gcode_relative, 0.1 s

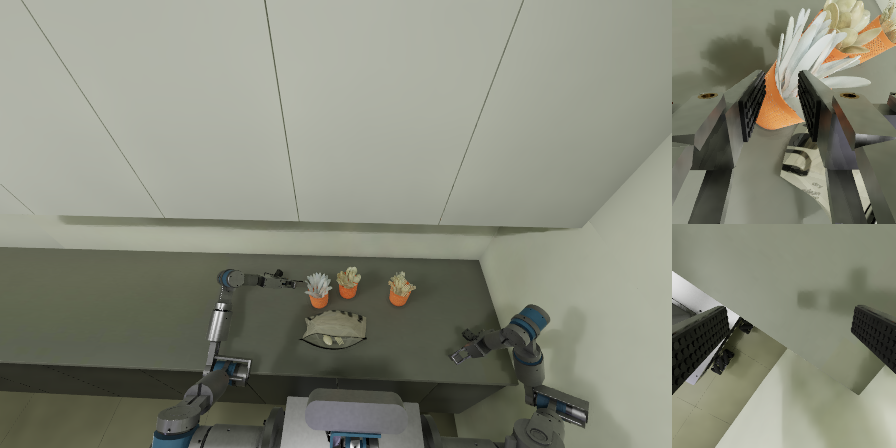R 341 -401 208, 23 4 -97, 58 -81 10, 92. L 619 215 149, 33 -69 -64, -50 -70 50, 27. Camera -41 18 1283, 67 4 -74, 5 -100 -1

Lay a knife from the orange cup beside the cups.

T2 G91 G1 X0.8 Y-0.5 Z-0.8 A-0.2 B0.4 C-0.3 S15.9
